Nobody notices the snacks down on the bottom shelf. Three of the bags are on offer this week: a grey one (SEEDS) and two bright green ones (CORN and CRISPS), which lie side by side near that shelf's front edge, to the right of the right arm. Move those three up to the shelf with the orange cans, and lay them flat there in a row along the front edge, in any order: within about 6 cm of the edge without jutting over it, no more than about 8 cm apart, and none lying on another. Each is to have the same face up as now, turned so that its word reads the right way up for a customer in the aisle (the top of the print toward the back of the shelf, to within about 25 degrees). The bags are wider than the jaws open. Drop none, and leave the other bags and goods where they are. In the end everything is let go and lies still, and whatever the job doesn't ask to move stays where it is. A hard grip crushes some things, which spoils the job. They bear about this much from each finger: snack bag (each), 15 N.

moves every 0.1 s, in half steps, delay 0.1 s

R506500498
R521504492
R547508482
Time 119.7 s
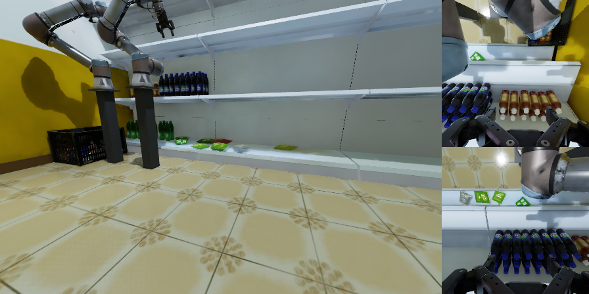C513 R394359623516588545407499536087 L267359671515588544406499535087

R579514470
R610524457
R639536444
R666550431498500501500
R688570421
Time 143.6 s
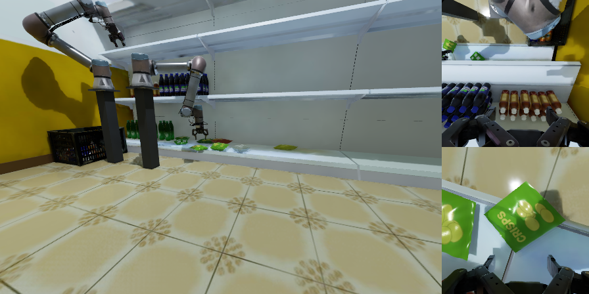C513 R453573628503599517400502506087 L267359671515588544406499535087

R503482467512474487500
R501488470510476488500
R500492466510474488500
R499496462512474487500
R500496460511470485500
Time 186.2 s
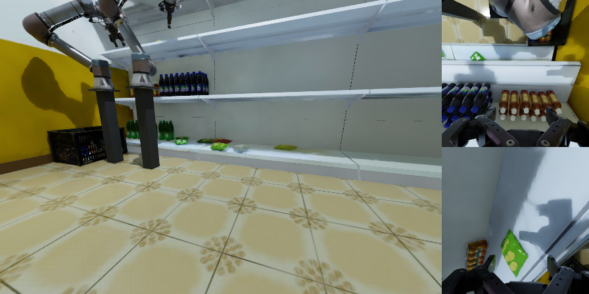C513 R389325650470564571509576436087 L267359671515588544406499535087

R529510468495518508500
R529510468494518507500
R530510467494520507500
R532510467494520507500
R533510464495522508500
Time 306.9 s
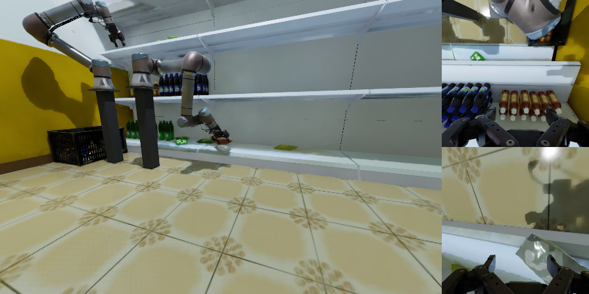C513 R509569569550580533416535542087 L267359671515588544406499535087

R470502483492438478500
R468502484493438477500
R470500483493438477500
R471498481493438475500
R471496481493440477500
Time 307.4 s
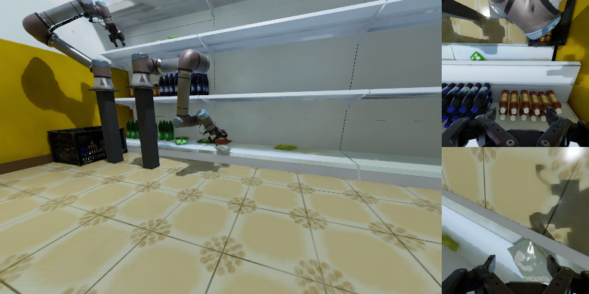C513 R504569567546576545412546512087 L267359671515588544406499535087

R477498485495454481500
R480498486496458482500
R480498486496460484500
R482498487496462484500
R482498487495462487500
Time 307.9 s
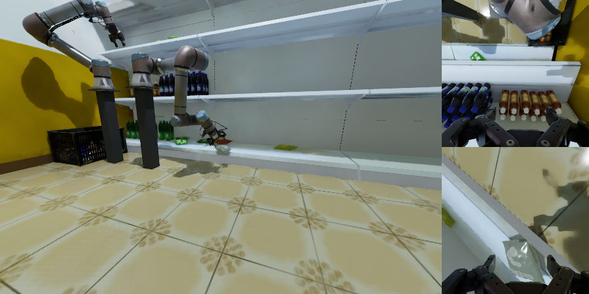C513 R501569565541573554417555488087 L267359671515588544406499535087

R483498489495464487500
R485498489495466487500
R487500488498470488500
R488500490498472488500
R488500490498474490500
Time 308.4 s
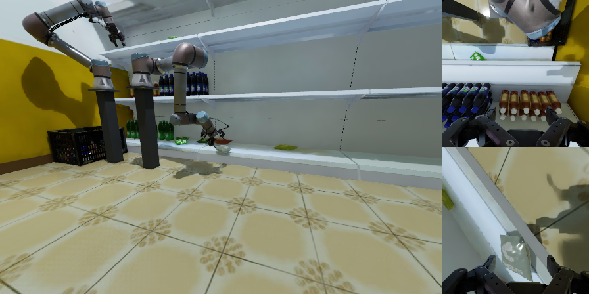C513 R498568563535572560425560472087 L267359671515588544406499535087

R490500491496476491500
R490500491497478493500
R491500493497480493500
R493500492497482493500
R493500494498486494500
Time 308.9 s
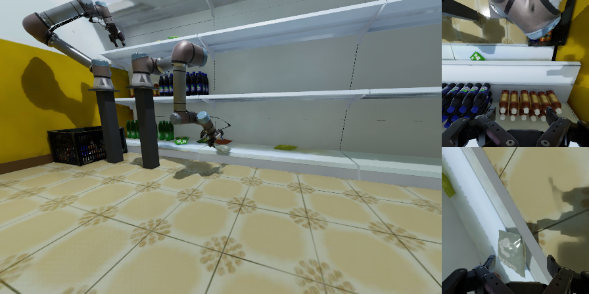C513 R496568562531571563432563462087 L267359671515588544406499535087

R493500494498486494500
R493500494498486494500
R493500494498486494500
R493500494498486494500
R493500494498486494500
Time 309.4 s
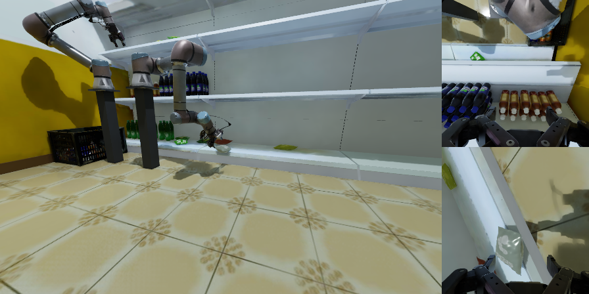C513 R495568562528571564438565456087 L267359671515588544406499535087

R493500494500486494500
R493500492500486494500
R493500492500484494500
R495500493499488496500
R498500494499492498500
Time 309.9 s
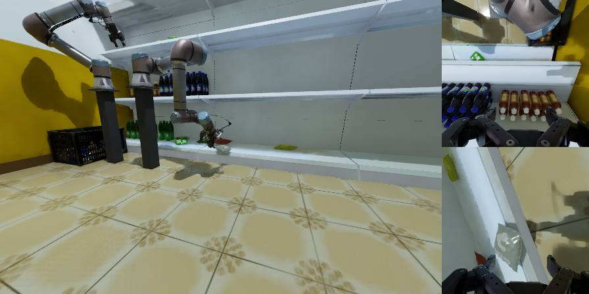C513 R494568561526571566443566452087 L267359671515588544406499535087

hold
hold
hold
hold
hold
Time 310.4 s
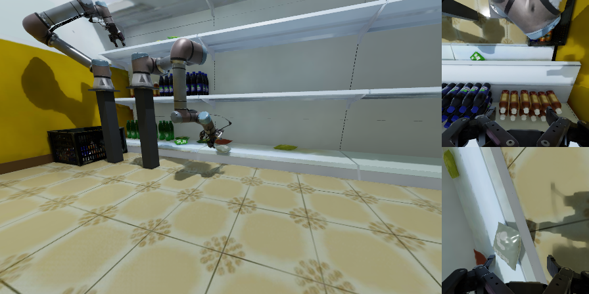C513 R494568561524571566444566450087 L267359671515588544406499535087

R501510504511498489482
R504520509522496479482
R502522512522494479482
R503530518530494472490
R505532519533492468492
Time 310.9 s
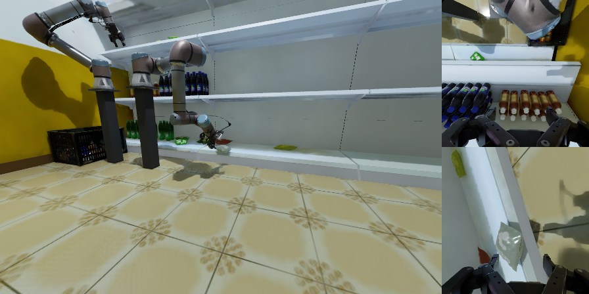C513 R495570561527565571450573453073 L267359671515588544406499535087

R504528516530494472500
R504532518533494468500
R504534518535494468500
R502528516530494472500
R504532518533494468500
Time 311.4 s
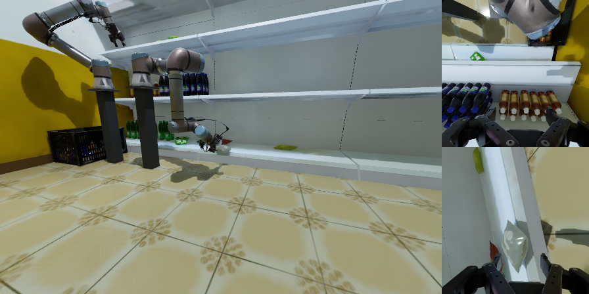C513 R496574563533547582464586465069 L267359671515588544406499535087

R504532518535494468500
R504528516530494472500
R504530518533494468500
R503532518535494468500
R502528516530494472500
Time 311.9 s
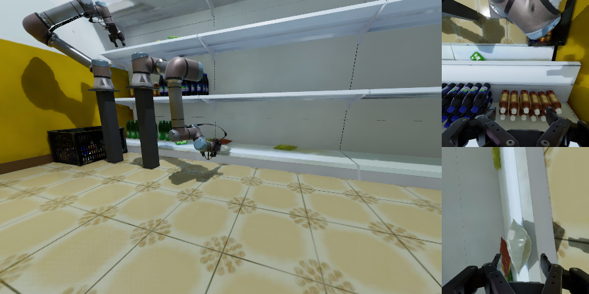C513 R497578565536527589480596479069 L267359671515588544406499535087

R503528520534494470500
R507528523535494468500
R506524521530496472500
R507518529522496479500
R509512535515498488500
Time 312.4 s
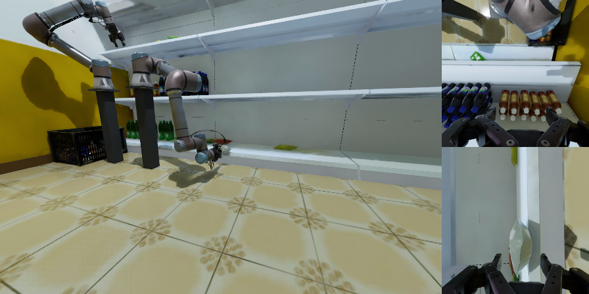C513 R498583568535506593496600495069 L267359671515588544406499535087

R512510543508500493500
R511508541
R512508543
R511506541
R510506539
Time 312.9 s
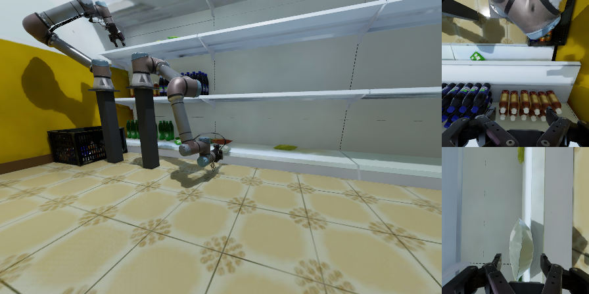C513 R500584573535500594501600500069 L267359671515588544406499535087

R508504538
R507504536
R506504534
R504504528
R505504526
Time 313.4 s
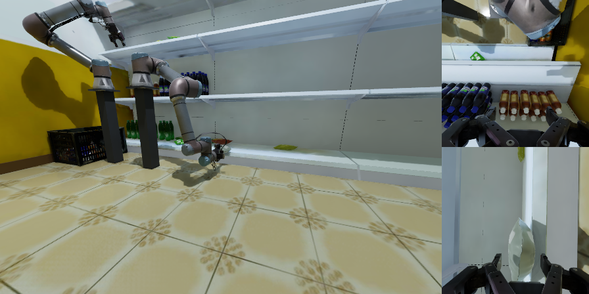C513 R501584578535500594501600500069 L267359671515588544406499535087

R505504524
R504504522
R503504520
R503504520
R503504518
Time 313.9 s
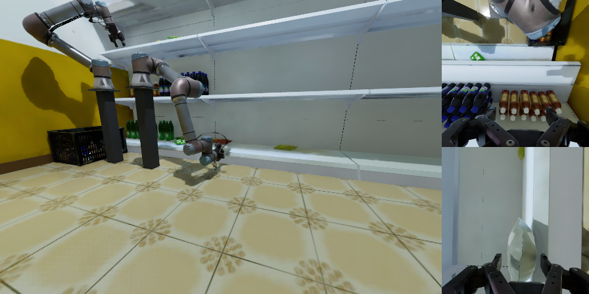C513 R502584580535500594501600500069 L267359671515588544406499535087

R500504517
R500504517
R499504515
R499504515
R499504513
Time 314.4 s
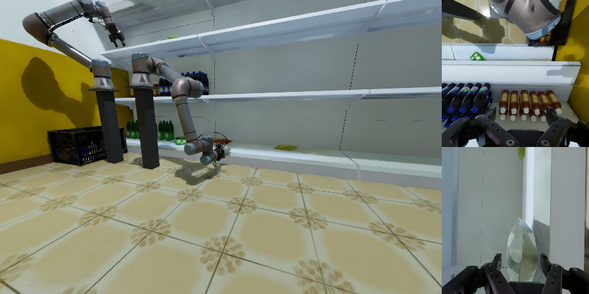C513 R503584582535500594501600500069 L267359671515588544406499535087

R499504513
R499504513
R499504513
R499504513
R499504513
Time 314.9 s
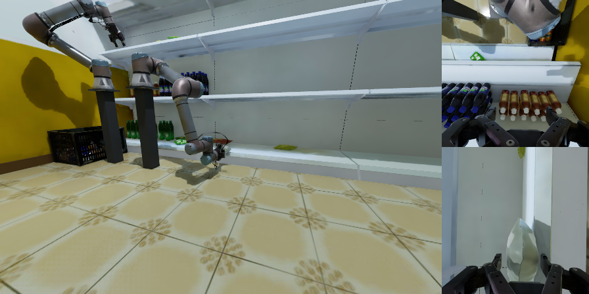C513 R504584584535500594501600500069 L267359671515588544406499535087

R500504513
R500504513
R500504511
R499504509
R496504508
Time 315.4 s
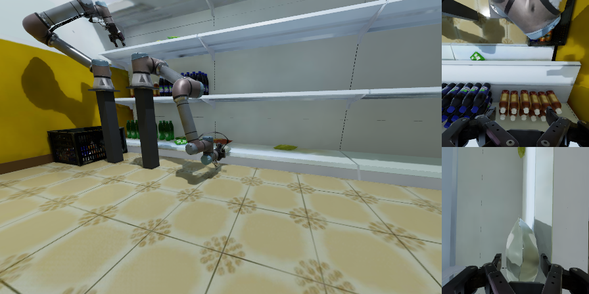C513 R504584585535500594501600500069 L267359671515588544406499535087

R496504508
R498502505
R497502503
R497502503
R497502503
R497502503
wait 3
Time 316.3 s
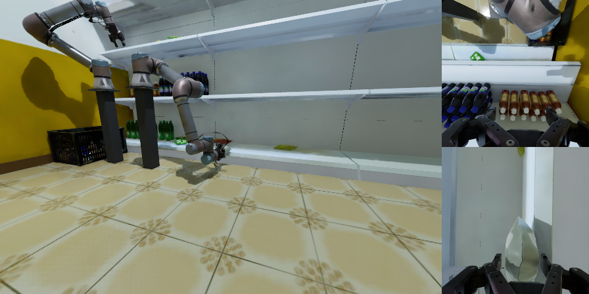C513 R504585586535500594501600500069 L267359671515588544406499535087

hold
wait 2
R501500497500500500479
R501500497500500500479
R501500497500500500479
hold
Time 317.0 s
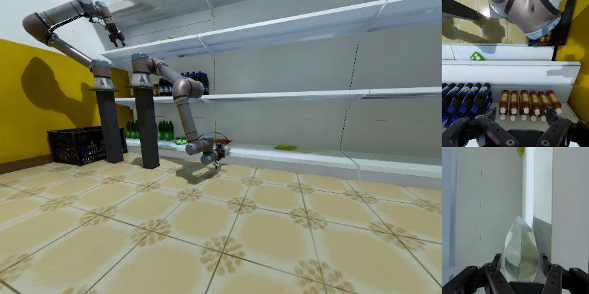C513 R504585586535500594500600500063 L267359671515588544406499535087

R501498497500500500490
R500498500
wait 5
R503498497
hold
hold
R500488500
R500476500502500499500
R498466501
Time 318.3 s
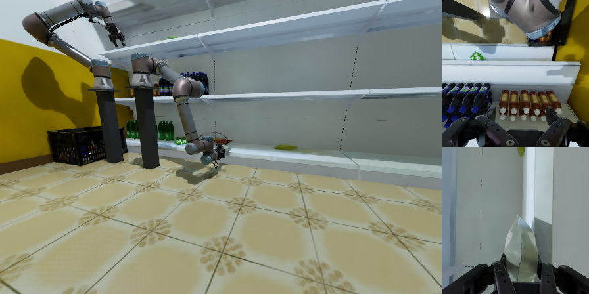C513 R504584586535500594500600500048 L267359671515588544406499535087

R498464501
R494462502504500500500
R491460505506500500500
R488458507506500500500
R486454507507500497500
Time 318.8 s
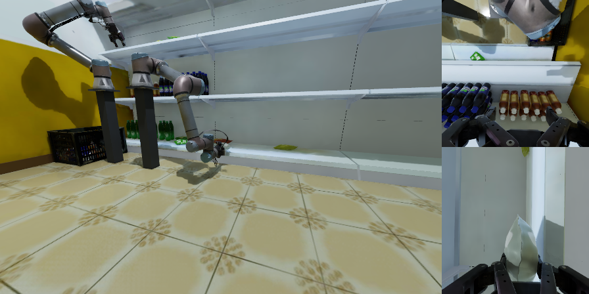C513 R503578586535498594501600502048 L267359671515588544406499535087

R485454510507500497500
R485452510507500497500
R485456510507500497500
R488468507
R491478505
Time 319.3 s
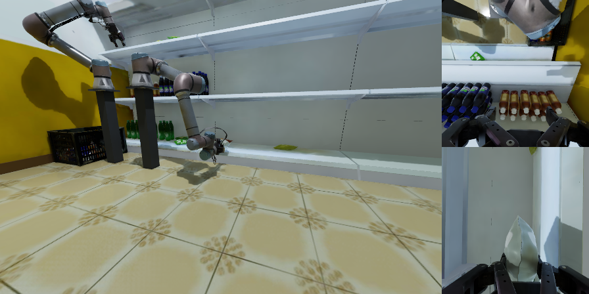C513 R501572587535494593502600505048 L267359671515588544406499535087

R494488502
R498494501
hold
hold
hold
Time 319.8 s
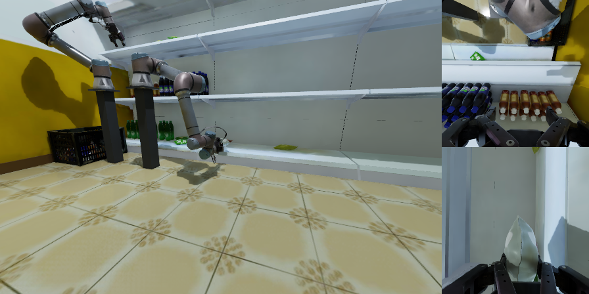C513 R500570588535493593503600507048 L267359671515588544406499535087

hold
R500492496
R506468481
R512428459500498500500
R518380435502496499500
R520330411
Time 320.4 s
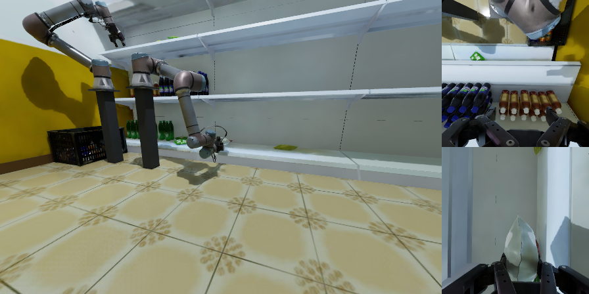C513 R501566586535493593503600507048 L267359671515588544406499535087

R515284392502494499500
R507320412
R494290404502494499500
R476260402502492499500
R478304423502494499500
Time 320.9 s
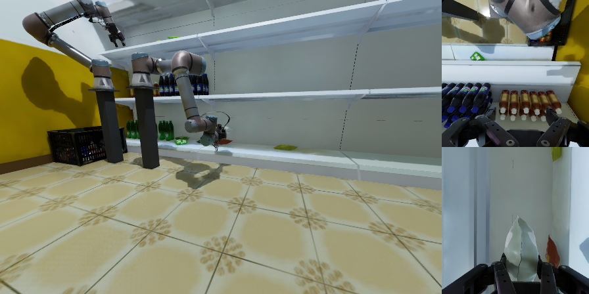C513 R503539572533492594503600508048 L267359671515588544406499535087

R459270419502494499500
R436246426500492500500
R442294443
R421268449500494500500
R400258461500494500500
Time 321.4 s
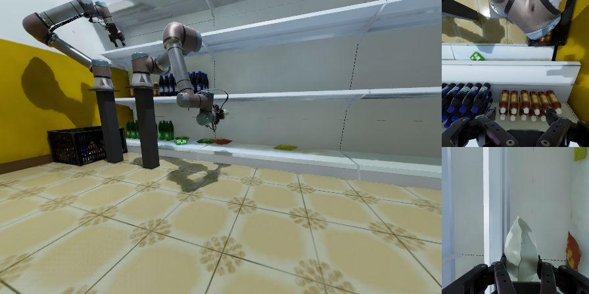C513 R497504559529491595503600509048 L267359671515588544406499535087

R415308474
R398296485498494501500
R384296499498494501500
R372294512498492501500
R365304523496492501500
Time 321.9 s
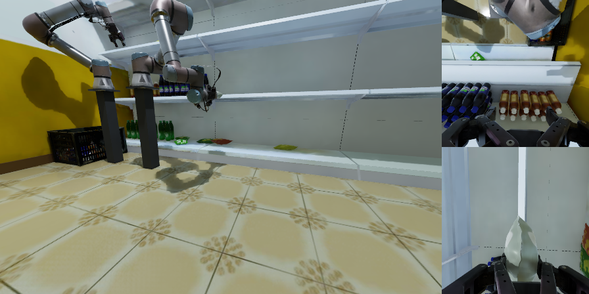C513 R483472555526491596503600508048 L267359671515588544406499535087

R373328533496494501500
R391362534498494501500
R418402531
R446440522
R469466514
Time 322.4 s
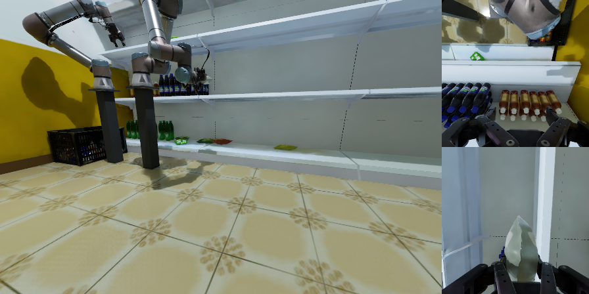C513 R466448559523493597502600507048 L267359671515588544406499535087

R484482508
R491492504
R494496502
hold
hold
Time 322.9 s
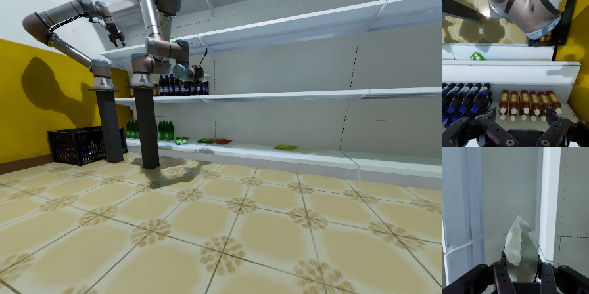C513 R463445560522493597502600507048 L267359671515588544406499535087

R500494500
R504474494
R509442484499498503500
R514402475
R518358468498496501500
R518316468500494500500
R515274471500492500500
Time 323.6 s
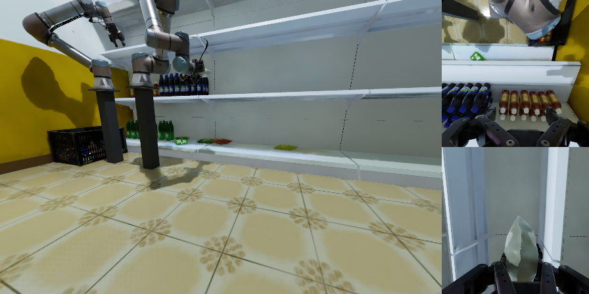C513 R464434557522493597501600507048 L267359671515588544406499535087

R506238481500492500500
R501288491500492500500
R491266504500492500500
R480246520500492500500
R480296520500494500500
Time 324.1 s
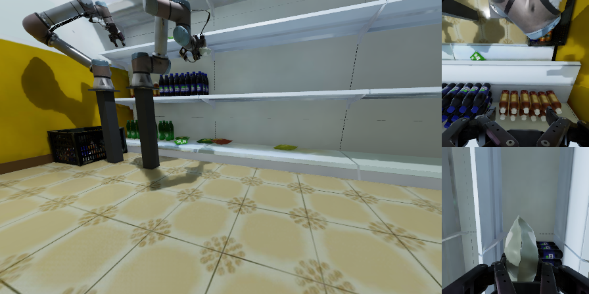C513 R465400554518493598501600507048 L267359671515588544406499535087

R468268535500494500500
R454250554500492500500
R460298547500494500500
R447280565500494500500
R434274580500494500500
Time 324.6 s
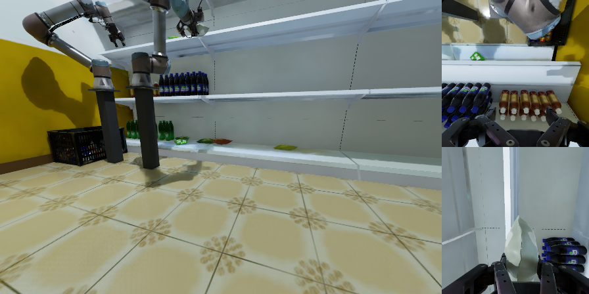C513 R461366559514493599501600507048 L267359671515588544406499535087

R423264597500492500500
R437316581500494500500
R432326585500494500500
R435348582
R438366579
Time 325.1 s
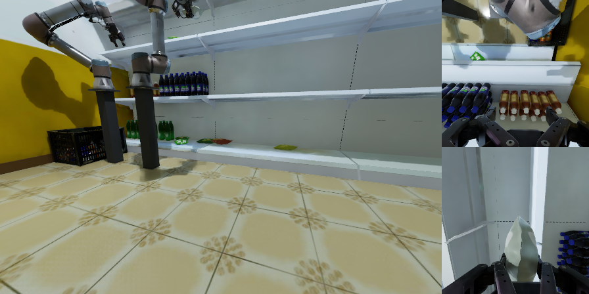C513 R451335571511493599501600507048 L267359671515588544406499535087

R449394564500496500500
R466428545
R478458527
R489478515
R495490508
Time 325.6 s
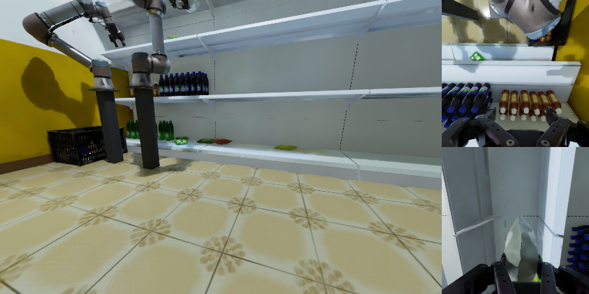C513 R444320580510493599500600507048 L267359671515588544406499535087

R499496503
R501498502
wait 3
R502502512498498501500
R502502523497494499500
R502504533497492499500
R503504542497490499500
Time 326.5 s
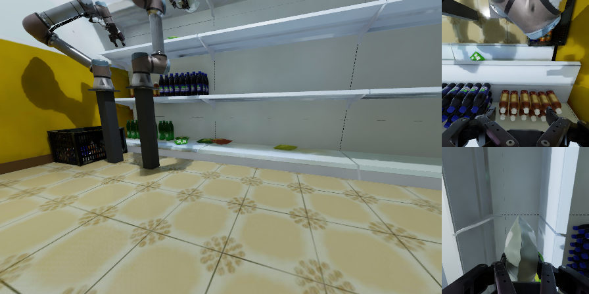C513 R444319582508493599500600507048 L267359671515588544406499535087

R502506546497490499500
R503506548497490499500
R503506548497490499500
R502506546497490499500
R502506546497490499500
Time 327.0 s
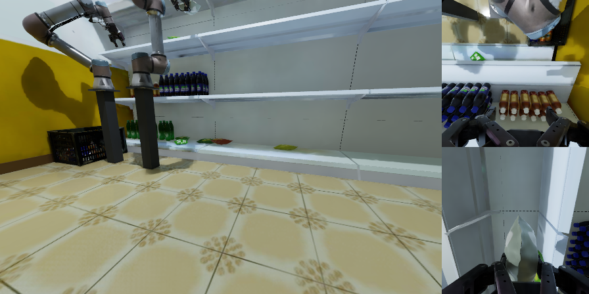C513 R444320589503494600500600506048 L267359671515588544406499535087

R502504546497490499500
R503504548496488500500
R503506548496488500500
R505506547496488500500
R505506547497488499500
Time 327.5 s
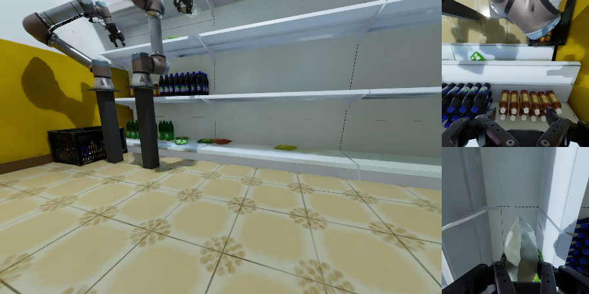C513 R445321596497496600501600504048 L267359671515588544406499535087

R505506547498490501500
R504506545498490501500
R504506545498490501500
R502506546497490499500
R502506546497490499500
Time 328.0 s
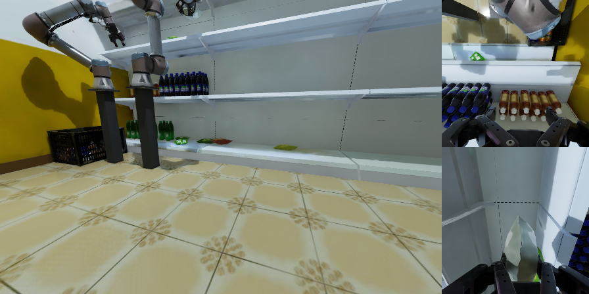C513 R445321603492497600500600503048 L267359671515588544406499535087

R503506548497488499500
R503506548497488499500
R505506547497488499500
R505506547497488499500
R504506545497490499500
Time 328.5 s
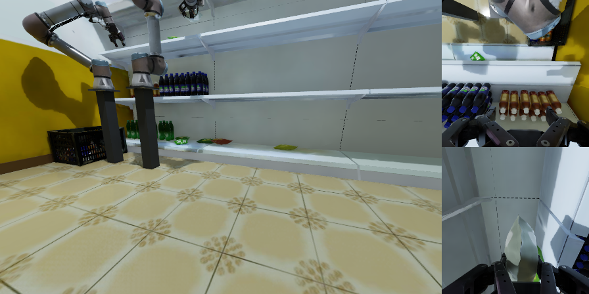C513 R445322611485499599501600502048 L267359671515588544406499535087

R504506545497490499500
R504506545498490501500
R504506545498490501500
R503506548498490501500
R503506548497488499500
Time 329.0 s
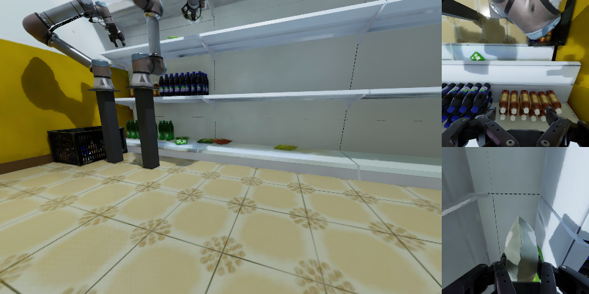C513 R446323617480500598501600501048 L267359671515588544406499535087

R503506548497488499500
R503506548497488499500
R504506545497490499500
R504506545497490499500
R504506545496490500500
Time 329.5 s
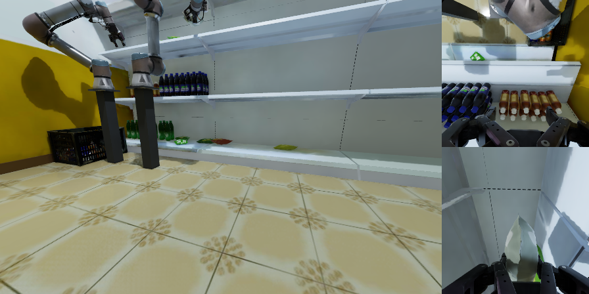C513 R446323625475501597501600499048 L267359671515588544406499535087

R505506547496490500500
R505506547496490500500
R505506547497488499500
R505506547497488499500
R505506547498488501500
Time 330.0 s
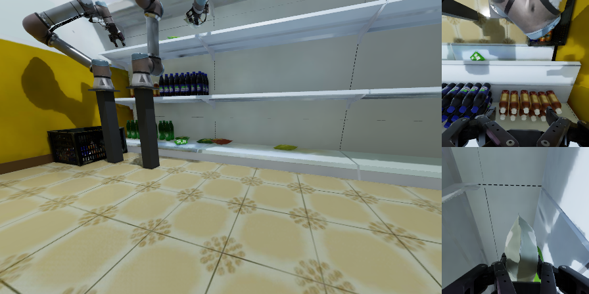C513 R447324632469503595501600497048 L267359671515588544406499535087

R504506545498490501500
R502506546498492501500
R498506546496494500500
R496508546
R494508547
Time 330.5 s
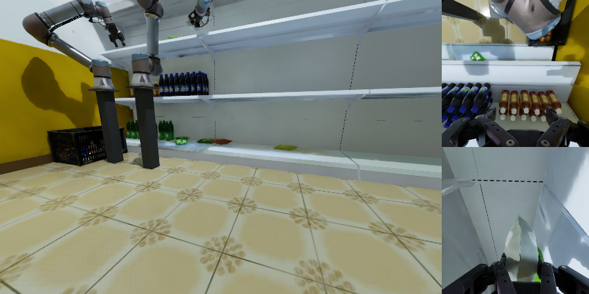C513 R447325639465504593501600496048 L267359671515588544406499535087

R494508547496498500500
R495506538
R495506532494514502500
R496506525493530503500
R498506522491544504500
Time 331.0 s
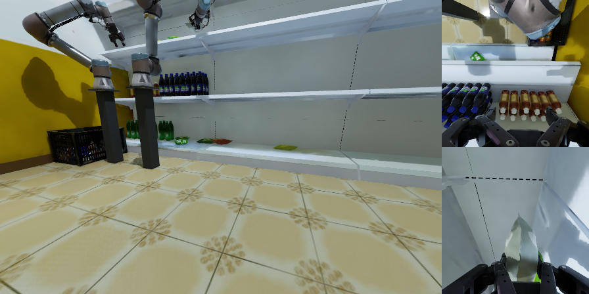C513 R446326645465506594501600494048 L267359671515588544406499535087

R497506520489554504500
R498506518489560506500
R497506516489564506500
R496504512491556505500
R497504510493550503500
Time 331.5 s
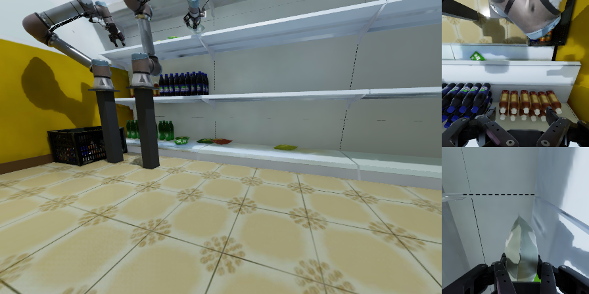C513 R446327648491512599496599488048 L267359671515588544406499535087

R496502508494542502500
R496500508496538501500
R496500506496532501500
R496498506496528501500
R494498507498526501500
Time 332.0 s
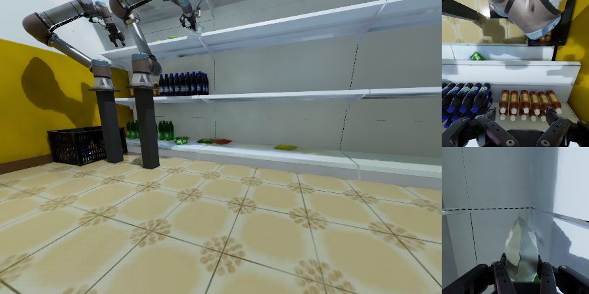C513 R446327650513516598492599485048 L267359671515588544406499535087

R493500505498524501500
R493500505498522501500
R493502505496522501500
R491504505496524501500
R494504507494528502500
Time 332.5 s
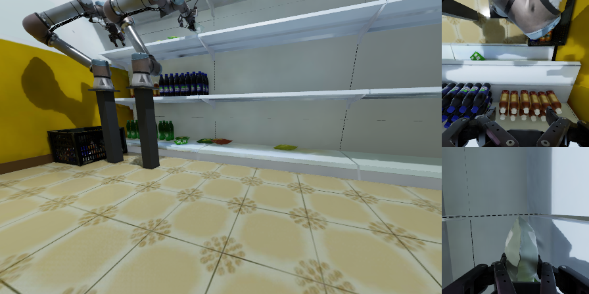C513 R445327650525517595489598485048 L267359671515588544406499535087

R494504507495530504500
R494504507495532504500
R492504507495540504500
R492504507493548503500
R491504510493556503500
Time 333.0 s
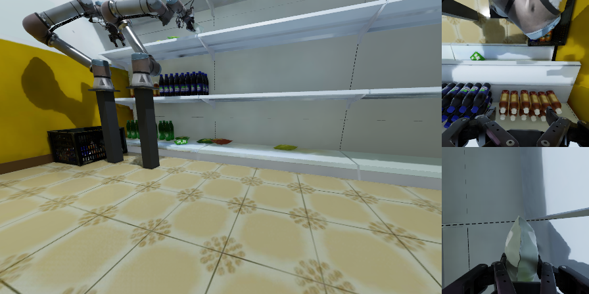C513 R444328652539521590485597483048 L267359671515588544406499535087

R490504508493560503500
R493500505494548502500
R493500503494548502500
R493500503494544502500
R493502505494542502500
